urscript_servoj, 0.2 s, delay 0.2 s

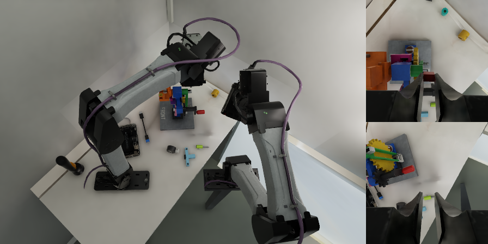R joints 6 42 56 -62 0 27, 185 -170 212, 67 7 -74, -24 -92 -30, 17. L joints -50 96 95 -59 -30 -44, 296 -52 227, 67 -1 -74, 3 -100 4, 15. Camera -192 -8 837, 47 -2 -88, -2 -100 1
servoj([0.1078, 0.7254, 0.9800, -1.0790, 0.0052, 0.4723]) # right
rq_move(204) # right
servoj([-0.8801, 1.6720, 1.6661, -1.0371, -0.5287, -0.7761]) # left
rq_move(210) # left

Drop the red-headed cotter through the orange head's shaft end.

servoj([0.1078, 0.7254, 0.9800, -1.0816, 0.0052, 0.4723]) # right
rq_move(205) # right
servoj([-0.8739, 1.6963, 1.6799, -1.0764, -0.5314, -0.7967]) # left
rq_move(255) # left
